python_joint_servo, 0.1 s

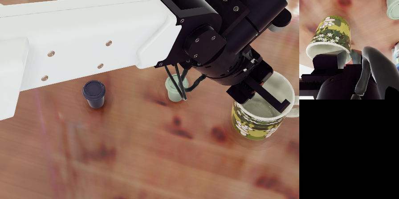R joints -39 126 103 -32 0 -4, 433 -345 93, 41 -35 -84, 58 81 -5, 9. Camera 67 -312 618, 49 15 -86, 29 -96 0
arm.servo_j([-0.675, 2.199, 1.793, -0.566, 0.001, -0.073])
arm.gripper.move(0.009)

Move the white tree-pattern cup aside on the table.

arm.servo_j([-0.644, 2.263, 1.891, -0.611, -0.058, -0.140])
arm.gripper.move(0.000)
